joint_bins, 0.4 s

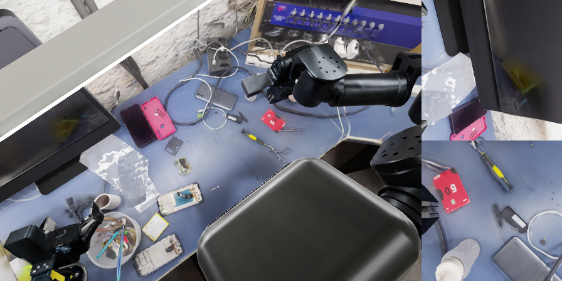R joints -12 -66 38 -130 25 65 81, 327 -336 126, -1 1 -100, 97 -25 -1, 7. L joints 24 15 27 -153 6 74 -37, 360 318 222, 79 -24 -57, -28 -96 2, 107. Camera 162 33 853, 22 -15 -96, -58 -82 0

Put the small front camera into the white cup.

167 99 85 138 87 87 99 0 128 128 128 128 128 128 128 255
